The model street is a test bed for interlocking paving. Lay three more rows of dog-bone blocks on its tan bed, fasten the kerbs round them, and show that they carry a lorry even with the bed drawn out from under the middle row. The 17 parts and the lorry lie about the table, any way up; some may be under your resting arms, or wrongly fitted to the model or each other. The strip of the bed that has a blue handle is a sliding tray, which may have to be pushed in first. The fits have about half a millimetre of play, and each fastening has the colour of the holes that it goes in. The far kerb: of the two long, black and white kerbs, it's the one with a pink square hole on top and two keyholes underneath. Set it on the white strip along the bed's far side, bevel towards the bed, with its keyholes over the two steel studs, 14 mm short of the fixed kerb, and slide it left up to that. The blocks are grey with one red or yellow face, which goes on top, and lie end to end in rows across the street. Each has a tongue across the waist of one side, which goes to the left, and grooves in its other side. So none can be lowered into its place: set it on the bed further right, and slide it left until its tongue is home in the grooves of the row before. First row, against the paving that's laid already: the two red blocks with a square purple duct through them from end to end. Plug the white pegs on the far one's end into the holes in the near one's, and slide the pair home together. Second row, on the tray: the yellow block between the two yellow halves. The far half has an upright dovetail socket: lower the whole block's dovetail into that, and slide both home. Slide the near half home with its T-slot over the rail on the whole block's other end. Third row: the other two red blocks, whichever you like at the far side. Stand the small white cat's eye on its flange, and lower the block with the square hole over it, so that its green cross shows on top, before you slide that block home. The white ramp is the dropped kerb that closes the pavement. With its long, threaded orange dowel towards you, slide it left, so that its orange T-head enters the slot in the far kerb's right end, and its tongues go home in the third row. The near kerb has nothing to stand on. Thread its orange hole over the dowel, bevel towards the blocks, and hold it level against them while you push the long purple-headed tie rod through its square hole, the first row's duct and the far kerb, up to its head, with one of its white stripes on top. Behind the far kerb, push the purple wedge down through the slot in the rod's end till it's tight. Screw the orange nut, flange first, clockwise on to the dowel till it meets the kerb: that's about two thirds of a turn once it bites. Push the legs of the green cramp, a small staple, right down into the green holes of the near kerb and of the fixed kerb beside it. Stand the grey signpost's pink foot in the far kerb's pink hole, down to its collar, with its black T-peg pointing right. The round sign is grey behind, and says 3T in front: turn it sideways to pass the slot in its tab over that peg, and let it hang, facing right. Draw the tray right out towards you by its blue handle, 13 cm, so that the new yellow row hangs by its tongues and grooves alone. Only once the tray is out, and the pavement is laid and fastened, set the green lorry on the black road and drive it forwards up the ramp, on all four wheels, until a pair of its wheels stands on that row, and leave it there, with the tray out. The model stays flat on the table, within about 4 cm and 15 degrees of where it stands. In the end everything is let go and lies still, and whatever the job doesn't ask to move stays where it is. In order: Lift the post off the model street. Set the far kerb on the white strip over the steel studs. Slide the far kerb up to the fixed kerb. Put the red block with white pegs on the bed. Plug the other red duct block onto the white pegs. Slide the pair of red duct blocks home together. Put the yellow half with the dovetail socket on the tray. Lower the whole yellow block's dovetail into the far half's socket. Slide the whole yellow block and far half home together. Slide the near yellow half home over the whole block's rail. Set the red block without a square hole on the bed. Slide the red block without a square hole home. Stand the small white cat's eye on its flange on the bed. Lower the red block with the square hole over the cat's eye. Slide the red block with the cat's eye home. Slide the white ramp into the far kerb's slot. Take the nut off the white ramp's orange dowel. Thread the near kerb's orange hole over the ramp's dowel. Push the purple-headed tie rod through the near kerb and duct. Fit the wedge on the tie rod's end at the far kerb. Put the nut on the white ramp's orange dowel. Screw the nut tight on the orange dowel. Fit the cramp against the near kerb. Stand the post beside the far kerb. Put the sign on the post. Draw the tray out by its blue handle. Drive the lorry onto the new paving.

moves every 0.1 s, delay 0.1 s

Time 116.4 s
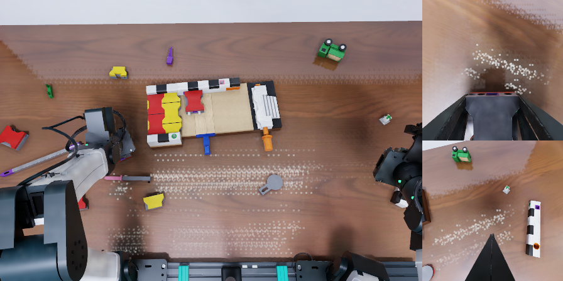C569 R594649298524570568594500467000 L429695324480586546592500539052

L500500500499500500460
hold
hold
hold
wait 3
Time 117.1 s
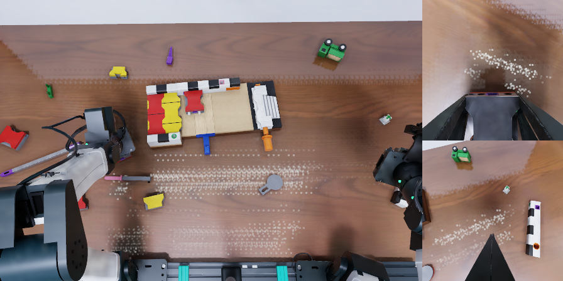C569 R594649298524570568594500467000 L429696324481587546592500539052

hold
L500485500
L500470500
L500466502
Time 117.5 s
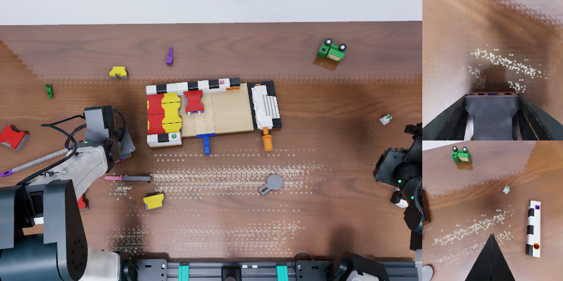C569 R594649298524570568594500467000 L429695323481589542592501539052

R491498511503498505540 L499454509507500500490
R481495523506496511540 L500450508507500500490
R479496524506495513540 L500456506506500500490
R472493526508494516540 L507460515511498495490
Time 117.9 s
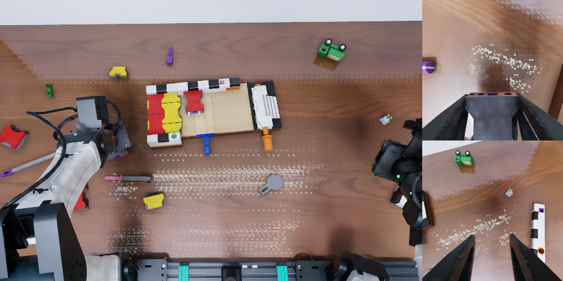C569 R592649302521569570595504468044 L429684323481589542592502539052

R467487530510493519538 L515465520515497490490
R471486524509494516519 L516473516513496490490
R468486523507493518500 L520474519514495487490
R464482527509492520500 L523473523517495484490
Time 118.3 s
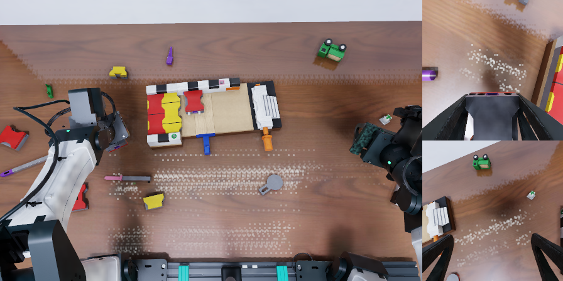C569 R585650310507567574594520473086 L431677327485586549591493541052

R469482523508493517500 L522476520515496486490
R466481522507492519500 L525475518514497484490
R462478524507491520500 L528472519515497482490
R467479520506492517500 L525473517513497485490
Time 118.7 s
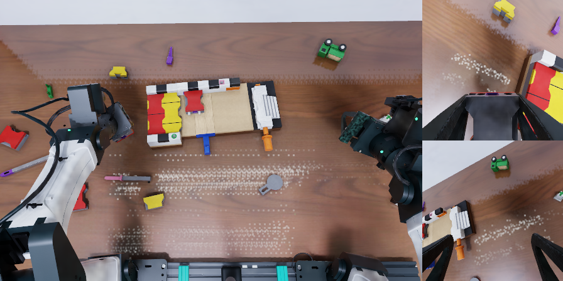C569 R577649317492562578591537480086 L435673333493581558587476544052

R464479518505491519500 L527470516513498483490
R460477520506490521500 L530467518515498481490
R466479517505491517500 L525470515513498484490
R463481514502490518500 L529468513513499481490
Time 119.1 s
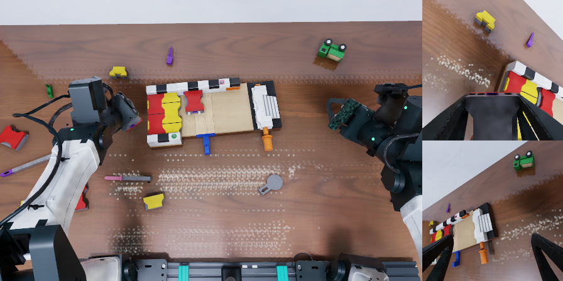C569 R568647323477556579584552488086 L441668338502574567581459543052

R458478515503489520500 L531465513513500479490
R465478513503491517500 L527469510511501483490
R462480509501490518500 L530469508510502481490
R458479510500488520500 L533466509511502478490
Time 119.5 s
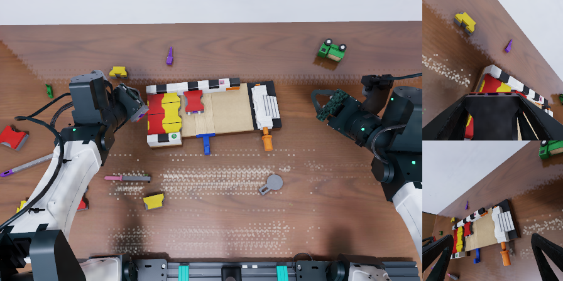C569 R558645328463551578575566494086 L447663342512567573572443540052

R450478511500485523500 L538462510512503475490
R448479508498484524500 L541463507512505473490
R448480503495483524500 L542466503510506472490
R448480501494482523500 L542471499508507471490
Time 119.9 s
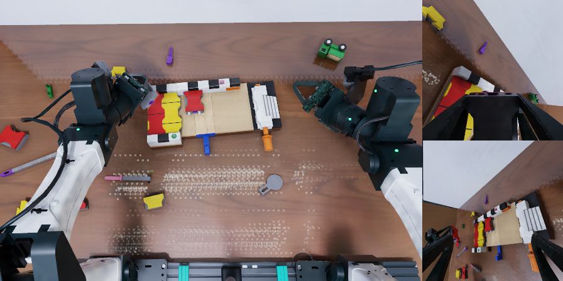C569 R545643331444542572561579501086 L455654347526553581558425530052

R448480498494481522500 L542479494505508471490
R449481495493481522500 L542486490503509472490
R450482491491480521500 L542492486501511472490
R451483489490480520500 L541495485499512472490
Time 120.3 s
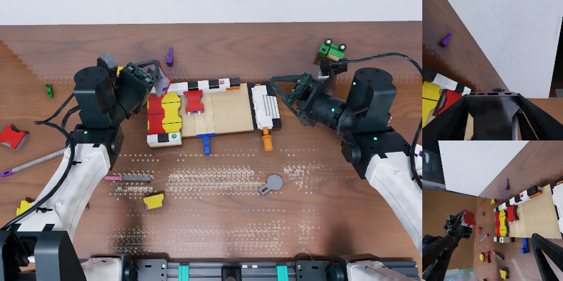C569 R531641332426532559543590504086 L466644349542533585538409516052

R452484487489479518500 L540499481496514473490
R454485484488479517500 L540504478494516474490
R456486482488478516500 L540505474493518475490
R459487480488478515500 L538505471492519477490
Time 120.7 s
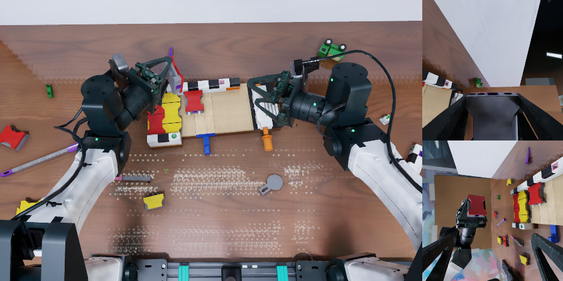C569 R517640329412523542526597500086 L475639347558515580516401507052

R470488484491483511500 L529508475492515483490
R474489484491484509500 L526508475491514485490
R477489485493485507500 L523507475492513487490
R477490486494486507500 L523507475493513488490
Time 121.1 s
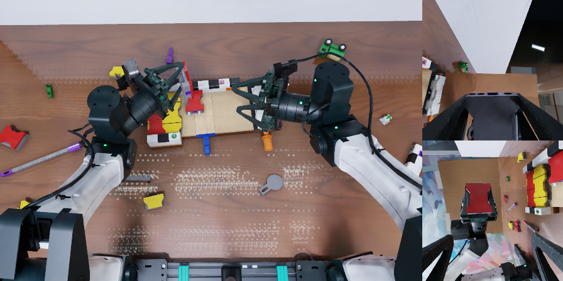C569 R509640325405517526516598492086 L483638342569505572499400507052

R480490487495487506500 L520507477493512490490
R485493490496490505500 L516513482493509493490
R488495493497492504500 L511517486494507496490
R490497494498493503500 L509519489495505497490
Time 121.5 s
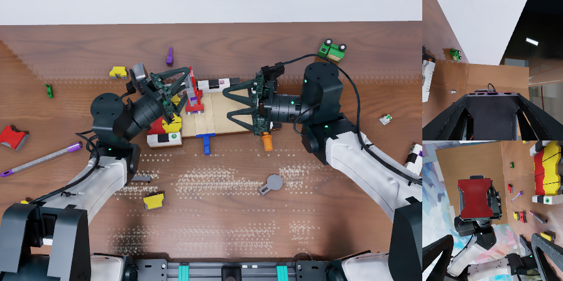C569 R504640322402513517511599488086 L486637338575500566491401509052

R491500494498493502500 L508519490495504498490
R491501493499493502500 L507518490496504498490
R491501494500494502500 L507517489496504499490
R492500494499495501500 L507515489496504499490
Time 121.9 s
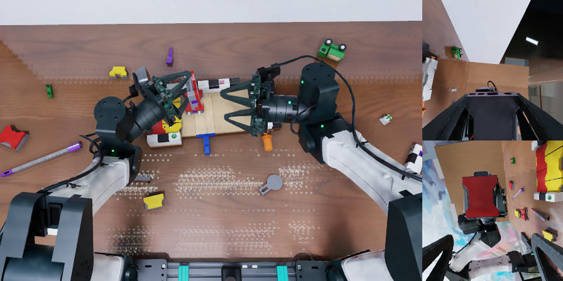C569 R503641322402512514510599487086 L487640338576499565490401510052

R494500494499495501500 L507511490496503499490
R495499494499496501500 L507509490497503499490
R495500495499496501500 L507508490497503499490
R495500495499496500500 L506508490497503499490
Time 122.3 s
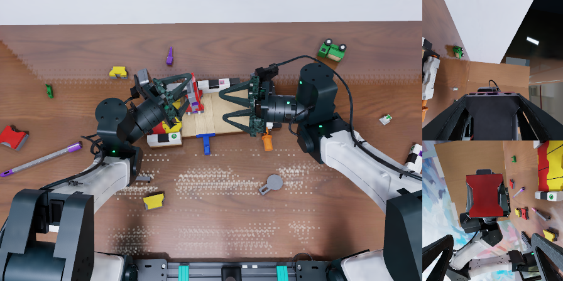C569 R502641322401511513510599487086 L487642338576500565490401511052

R495500495499496500500 L506508491497503499490
R495500495500496500500 L506508491497503499490
R495498495501496501500 L506508491497503499490
R495498495501496501500 L506508491497503499490
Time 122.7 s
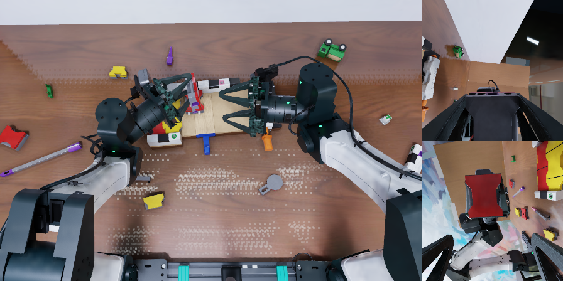C569 R502641321401512513510598486086 L487642338576500565490401512052

R495499495501496501500 L506508491497503499490
R495499495500496501500 L506506492498502499490
R495500495500496500500 L504504495
R495500495499496500500 L502502497
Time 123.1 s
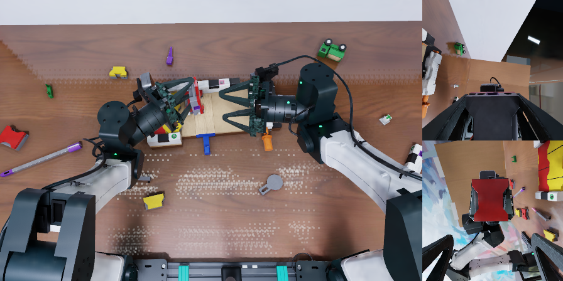C569 R502641322401511513509599487086 L488643336578500563490401513052

R495500495500496500500
R495499495501496501500
R495499495501496501500
R495499495500496501500
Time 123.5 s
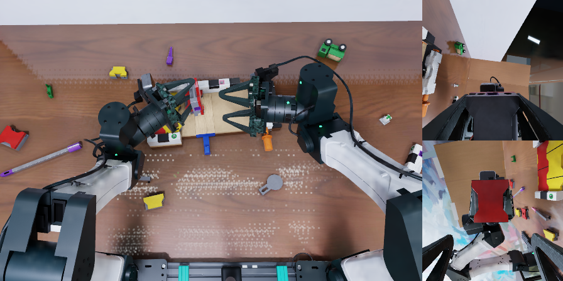C569 R502641322401511513510599486086 L489644336578501563489402514052

R496500495499496500500
R495500495500496500500
R495500495500496500500
R495499495501496501500
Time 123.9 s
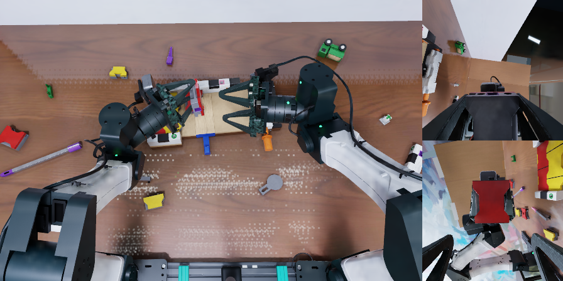C569 R502641321401511513510599486086 L489644335578501563489402514052

R495499495501496501500
R495499495500496500500
R496500495499496500500
R496500495500496500500
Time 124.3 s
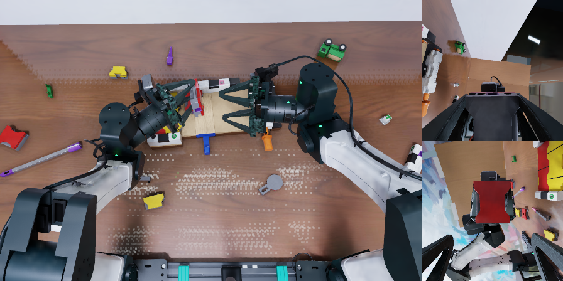C569 R502641321401511513510599486086 L489644335578501563489402514052

R495498496501496501500
R495498496501496501500
R494497494502495501500
R493497493502493501500
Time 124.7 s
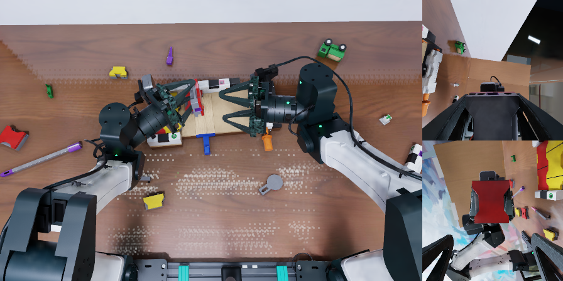C569 R502641321401512512510598486086 L489644335578501563489402514052

R493497493502493501500
R494497494502494501500
R494496496502495501500
R494495496503495501500
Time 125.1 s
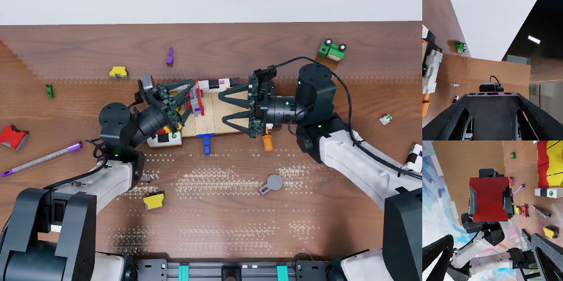C569 R502642321401511510510598485086 L489644335578501563489402514052

R497496498502497501500
R499496501502499500500
R499497501
R499496501
R498496501
R498496501
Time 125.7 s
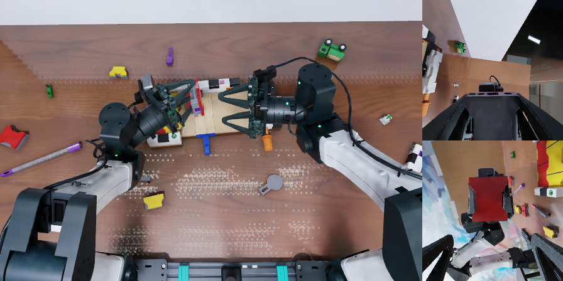C569 R502642320401511510510598485086 L489644335578501563489402514052

R499496501
R499496501
R499496501
R498496501
R498496501
R499496501
R499496501
R499496501
R499496501
R498496501
R498495501
R499495501
R499496501
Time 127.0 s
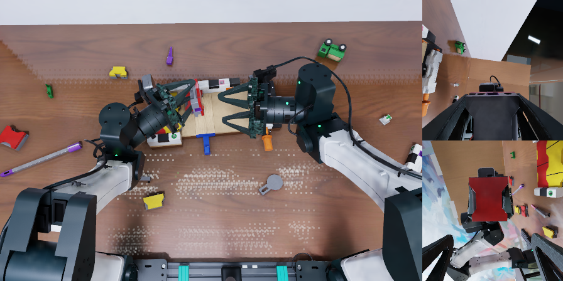C569 R502642321401512510510598485086 L489644335578501563489402514052

R499496501
R489496500
R480497501
R480498501
R480499503
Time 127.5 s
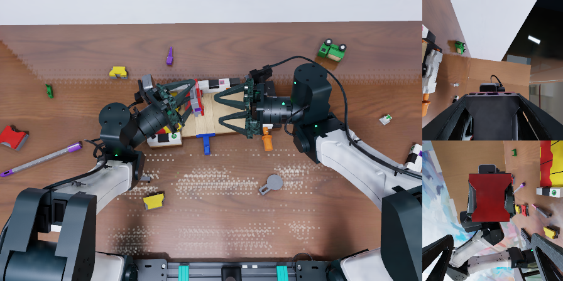C569 R499642320401511508510599487086 L489644335578501563489402514052

R482499505
R483498505
R485498504
R487498505
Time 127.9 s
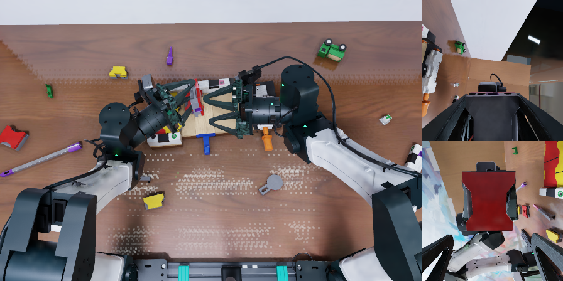C569 R494643320401511507510599487086 L489644335578501563489402514052

R487497505
R489497504
R489497504
R489498503
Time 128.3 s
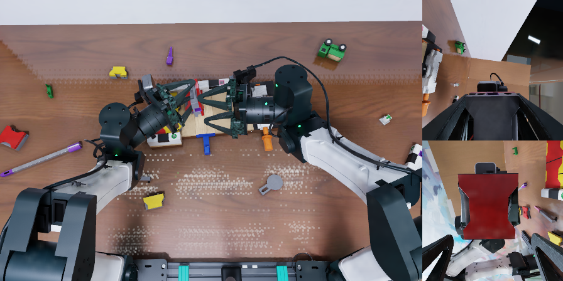C569 R491643320401512508511599487086 L489644335578501563489402514052

R487498503
R490498503
R493497503
R495496503
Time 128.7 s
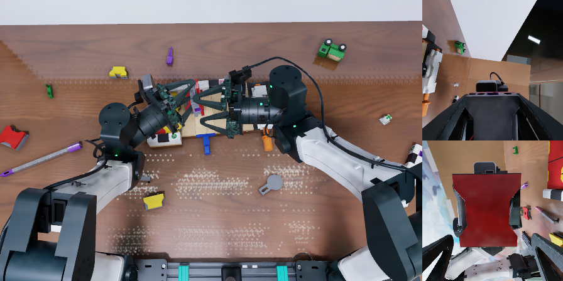C569 R489643320401512508511599487086 L489644335578501563489402514052

R495496503
R495496503
R495496502
R495497502
R495497502
R495497502
R495497502
R495497502
R497498502
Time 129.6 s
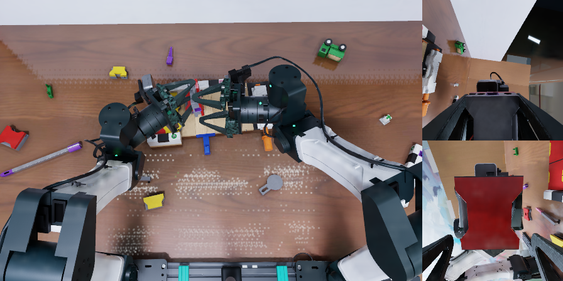C569 R488643321401512508510599487086 L489644335578501563489402514052

R498499501
hold
hold
hold
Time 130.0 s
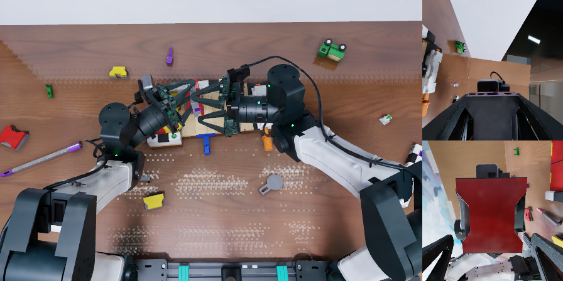C569 R488642321401511509510599487086 L489644335578501563489402514052

R502500503
R504500505501502500500
R504500504
R504500504
R504500503
R504500503
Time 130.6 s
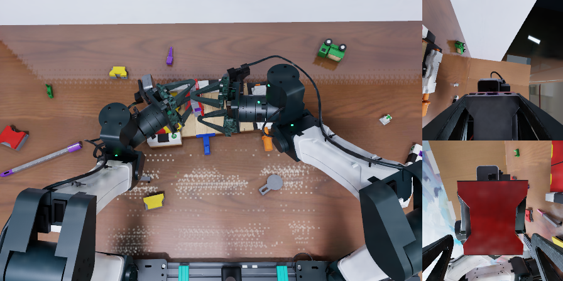C569 R488642322401511510510599487086 L489644335578501563489402514052

R504500502
R504500502
R504500502
R504500502
R504500502
R503500501
R502500501
R502500501
R502500501
R502500501
R502500501
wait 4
R501500499500500500460
R500500499500500500460
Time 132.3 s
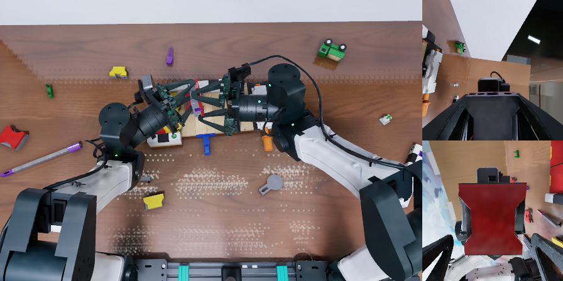C569 R488642322401511510510599487076 L489644335578501563489402514052

R500500499500500500460
R500500499500500500460
R500500499500500500460
R500500499500500500460
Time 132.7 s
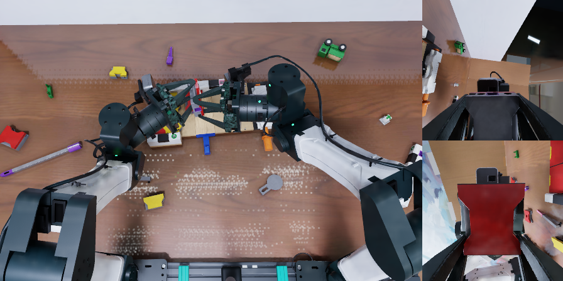C569 R488642322401511510510599487052 L489644335578500563489402514052

hold
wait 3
L500500500500500501524
L500500500500500500524
L500500500500500500519
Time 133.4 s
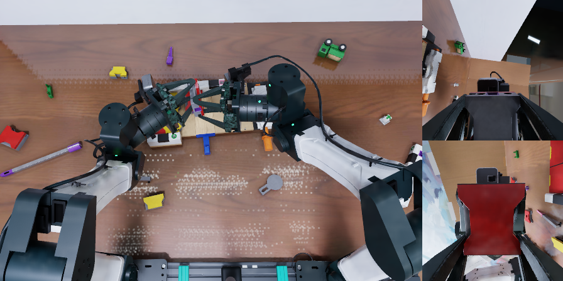C569 R488643322401511510510599487052 L489644335578500563489402514065

hold
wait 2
L492501496
L486501491
L483500489
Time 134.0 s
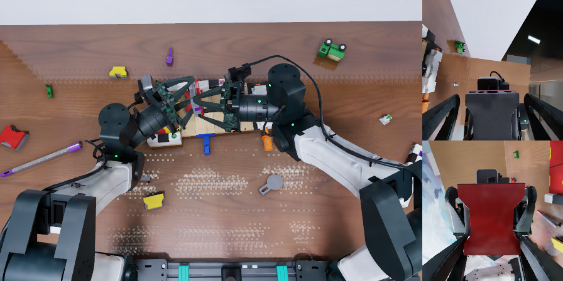C569 R488643322401511510510599487052 L488644334578501563489402514075

L485499493
L487500493
L489502493
L488501493
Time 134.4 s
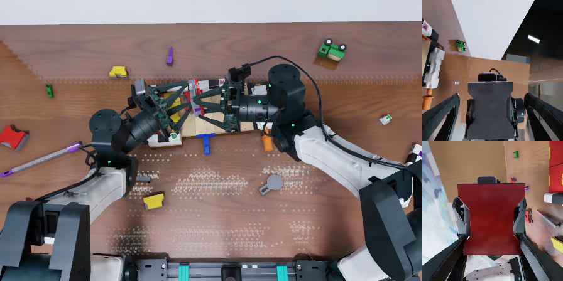C569 R488643322401512510510599487052 L485644331578500562489402514075

L489501494
L489501494
L489501494
L489501495
